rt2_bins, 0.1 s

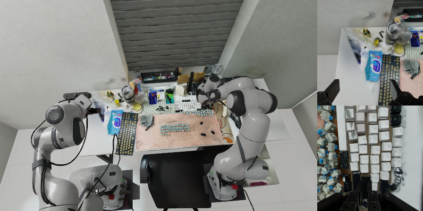R 567 -369 26, -1 -1 -100, 100 -5 -1, 12. L 349 410 458, 48 1 -88, -1 -100 -1, 88. Camera -110 40 1320, 47 -2 -88, -7 -100 -2

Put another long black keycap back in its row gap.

0 128 128 127 128 128 128 255 128 128 128 128 128 128 1
